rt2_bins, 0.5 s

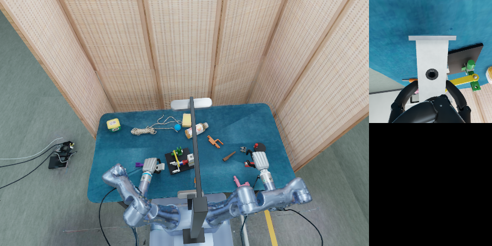R 320 -365 194, 36 72 -60, 86 0 52, 29, tips -31 99 112, -51 120 134, -52 87 95, -55 85 65, -70 83 53. L 333 182 86, 6 -69 -72, 99 -4 12, 40, tips 23 97 120, 45 126 140, 38 76 82, 48 74 63, 62 70 51. Camera -181 36 1406, 54 -2 -84, -6 -100 -1

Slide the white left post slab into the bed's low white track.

0 128 128 128 128 128 128 161 128 128 128 128 128 128 128 128 128 128 128 128 128 128 128 129 115 135 59 134 147 255 128 128 128 128 128 128 128 128 128 128 128 128 128 128 128
